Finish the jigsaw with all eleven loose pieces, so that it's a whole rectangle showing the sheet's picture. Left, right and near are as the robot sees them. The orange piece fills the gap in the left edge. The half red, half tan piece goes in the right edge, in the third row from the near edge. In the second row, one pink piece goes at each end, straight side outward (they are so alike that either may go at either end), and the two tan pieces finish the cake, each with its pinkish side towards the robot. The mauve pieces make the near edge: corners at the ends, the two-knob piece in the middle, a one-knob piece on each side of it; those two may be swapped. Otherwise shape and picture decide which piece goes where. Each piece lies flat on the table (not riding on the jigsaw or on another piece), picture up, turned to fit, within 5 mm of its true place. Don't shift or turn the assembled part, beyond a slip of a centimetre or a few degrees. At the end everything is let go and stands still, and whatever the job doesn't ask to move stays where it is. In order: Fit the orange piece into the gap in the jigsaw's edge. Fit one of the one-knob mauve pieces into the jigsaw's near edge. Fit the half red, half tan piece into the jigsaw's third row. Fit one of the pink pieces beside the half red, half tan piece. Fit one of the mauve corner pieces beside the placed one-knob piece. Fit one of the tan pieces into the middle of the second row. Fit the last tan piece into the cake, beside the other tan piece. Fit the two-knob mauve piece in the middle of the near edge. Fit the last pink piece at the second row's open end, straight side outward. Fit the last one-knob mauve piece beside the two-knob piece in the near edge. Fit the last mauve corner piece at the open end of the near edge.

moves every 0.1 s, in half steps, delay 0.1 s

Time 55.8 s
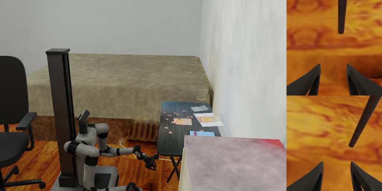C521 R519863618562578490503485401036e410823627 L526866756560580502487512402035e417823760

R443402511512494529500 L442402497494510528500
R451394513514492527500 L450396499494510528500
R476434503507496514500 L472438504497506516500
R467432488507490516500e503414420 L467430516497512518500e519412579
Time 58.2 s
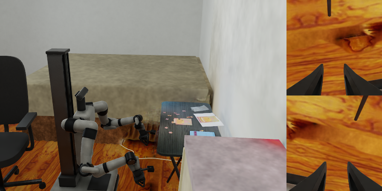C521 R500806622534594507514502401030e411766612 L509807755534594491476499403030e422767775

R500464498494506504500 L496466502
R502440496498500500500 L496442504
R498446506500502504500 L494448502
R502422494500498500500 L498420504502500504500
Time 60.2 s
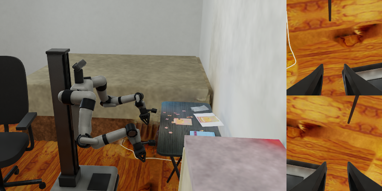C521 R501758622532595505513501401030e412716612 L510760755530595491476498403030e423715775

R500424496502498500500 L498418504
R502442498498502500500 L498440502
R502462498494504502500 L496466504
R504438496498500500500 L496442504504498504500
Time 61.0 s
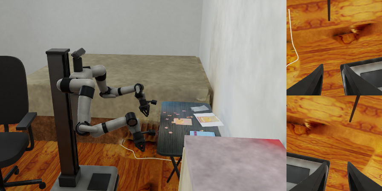C521 R500739622530595506514502401030e413696612 L509740754529595491476498403030e423696775

R502482498496506502500 L496488502
R498494504e500494496 L494496502e500500498
R496502500e497504490 L496498504e500514496
R496506500e497508490 L494504502e500518496
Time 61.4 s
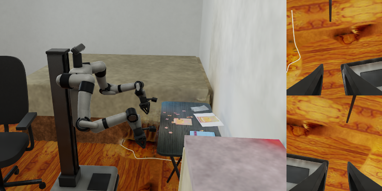C521 R501734622531595504512500401030e413691613 L510736755530595492477499403030e423690774

R496506500e497510490 L494504502e500518498
R498504500e499510490 L496502502e502518498
Re499508490 Le504518498
Re499508490 Le504518498
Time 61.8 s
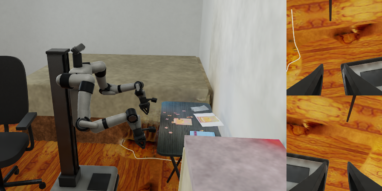C521 R500735622530595504511500401030e413691614 L509737755529595492477499403030e423690774

Re499508490 Le504518498
Re499508490 Le504516498
Re499508488 Le504516498
R502454498502496498500 L500450502
R500452500500500500500 L500450502
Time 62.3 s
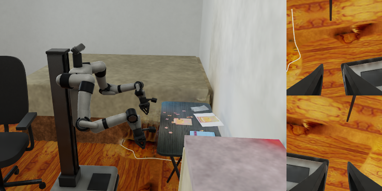C521 R500735622529596505512501401030e413690613 L509737755528596492477499403030e423689774

R502420494500496498500 L506416502502500500500
R504432498498502502500 L504438498
R506412494500496498500 L504418502500504498500
R504434498498500500500 L502436500502498500500
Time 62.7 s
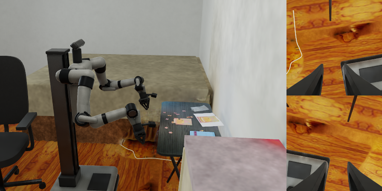C521 R500725622529596506513502401030e413681612 L509725755528596492476499403030e423681775

R500456500496504502500 L500462500
R502434502500498500500 L500438496
R498440508500502502500 L502444496
R500424496500498498500 L504418496
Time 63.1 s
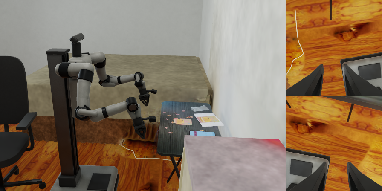C521 R500716622528596505513501401030e414671613 L508717755528596492476499403030e423671775

R500438502498504502500 L504440498
R502424502502496498500 L502426498498502500500
R502440500500500500500 L500442498502498502500
R498460506498504504500 L500464500
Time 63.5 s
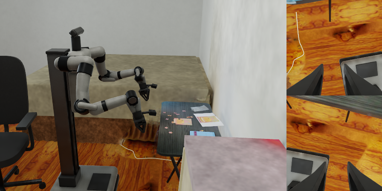C521 R500706622528596504513500401030e413661612 L509706755528596492476499403030e423661774

R497452514498500502500 L498454492502502502500
R495430522502494500500 L493434482498506502500
R492432529504478498500 L490432475496520498500
R488444533504466496500 L486442465496534494500
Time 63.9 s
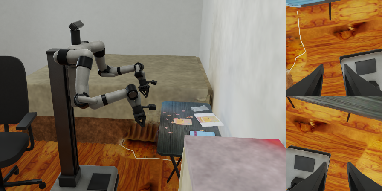C521 R499698625527596505516501401030e413651612 L507698753526596492473499404030e423651776

R486466539506460494500 L484466463496540494500
R488474535504462492500 L480482465496538494500
R484484537502462494500 L482488467498538492500
R486484537502460494500 L484490465498538492500
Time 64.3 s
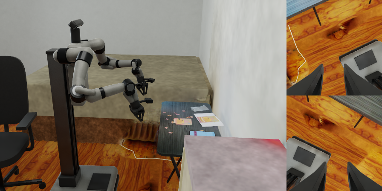C521 R496694634527595516541504409030e411637601 L503692744525595480448496415030e423636787

R486484541504460492500 L482490461496540492500
R488482539504460492500 L484488461496538492500
R487484543506460494500 L484490461496538492500
R485484543506460494500 L483490457496540492500
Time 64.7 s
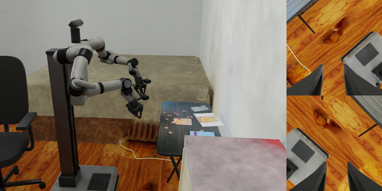C521 R492693643525593526565504424030e411626595 L498692735522593470426496432030e423625793

R487484545506462492500 L481490457496540492500
R485486545504460494500 L481488455494538492500
R485488543504462494500e508464496 L483490459494536494500
R488486537504470494500 L484494465496530496500e508470502
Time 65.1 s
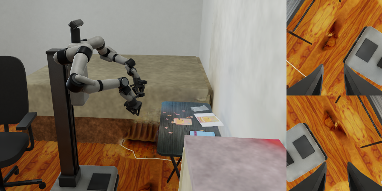C521 R489692653521591536583503444030e411620593 L494691727517591462411497455030e423619794

R493486524504476496500 L488492473496524494500e508472502
R497488512502486498500 L499492488498514496500
R495490512502488500500 L502494494500512496500
R493492514502486498500 L493498484498514498500
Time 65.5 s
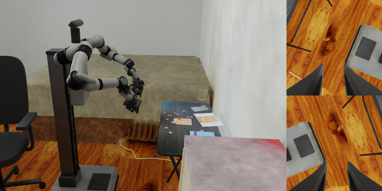C521 R487691657518590540590501456030e412617593 L492690722513590458405499469030e424616794

R493492516502484498500 L491498481496514498500
R493492514502486500500e508478500 L495494482498512498500
R495490514502486500500e510476499 L495494484498512498500
R499488510502488498500 L493494480496514496500e508484498
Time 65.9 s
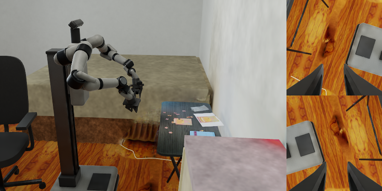C521 R486691661516589543593501464030e413616593 L490690720510589456403499476030e425615794

R500490508502492498500 L495496484496510498500e506482498
R494494506 L502496496
R496494502 L506494500
R498494502 L502494496
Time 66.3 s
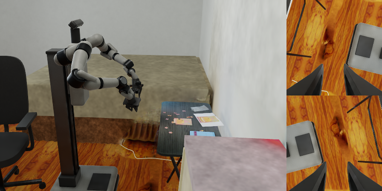C521 R486691662515589544595500468030e414615593 L489690718508589455402499481030e426614794

R498494502 L502496496
R498494502 L502496496
R500494502 L502496498
R500496500
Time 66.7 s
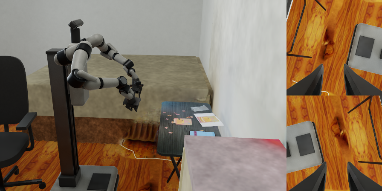C521 R486691662514588545595500469030e414614593 L489690717508589454402500482030e426613794

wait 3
B505499500
B510499500
B515499500
B518498500
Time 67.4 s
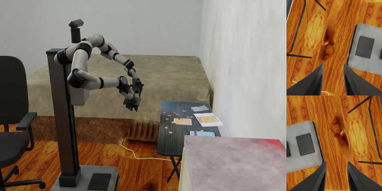C521 R486691662514588545595500469030e415614593 L490690717508588454402500482030e427613794

B519498500
B519498500
B519498500
B519498500
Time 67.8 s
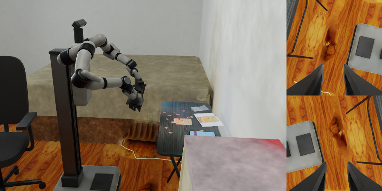C521 R491691662514588545595500469030e419614593 L495690717508588454402500482030e431613793

B519498500
B519497500
B519497500
B519497500
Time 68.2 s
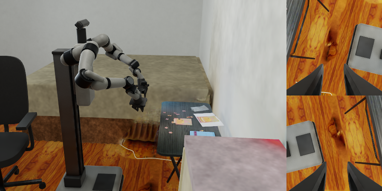C521 R496691661514588545595500469030e424614592 L500690716508588454402500482030e436613793

B519498500
B519498500
B519498500
B519498500
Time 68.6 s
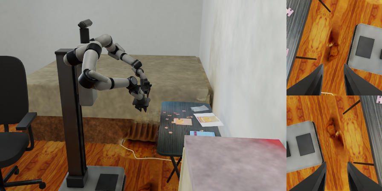C521 R501691660514588545595500469030e429614591 L505690715508588454402500482030e441613792

B520497500
B520497500
B520497500
B519498500
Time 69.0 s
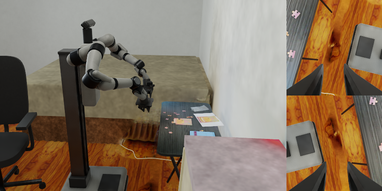C521 R506691660514588545595500469030e434614591 L510690714508588454402500482030e446613791

B519498500
B519498500
B519498500
B519498500
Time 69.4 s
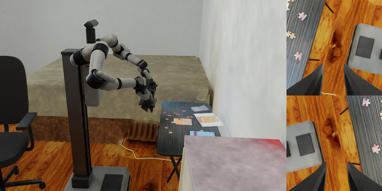C521 R511691659514588545595500469030e439614590 L515690714508588454402500482030e451613791

B519498500
B519497500
B519497500
B519497500
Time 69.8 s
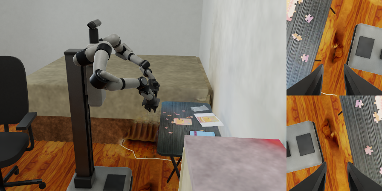C521 R516691658514588545595500469030e444614589 L520690713508588454402500482030e456613790

B519498500
B519498500
B519498500
B520498500
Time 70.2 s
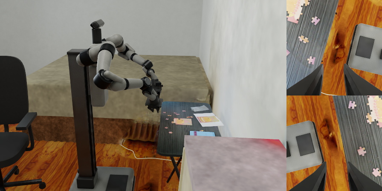C521 R521691658514588545595500469030e449614589 L525690712508588454402500482030e461613789

B520497500
B520497500
B519497500
B519498500
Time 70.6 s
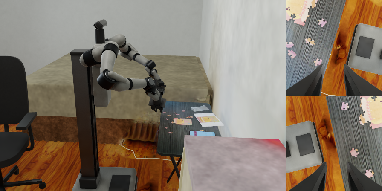C521 R526691657514588545595500469030e454614588 L530690712508588454402500482030e466613788

B519498500
B519498500
B519498500
B519498500
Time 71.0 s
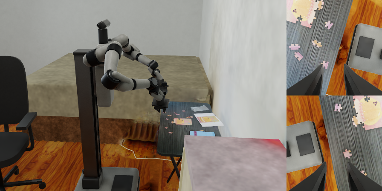C521 R531691656514588545595500469030e459614587 L535690711508588454402500482030e471613788

B519498500
B519497500
B519497500
B519497500
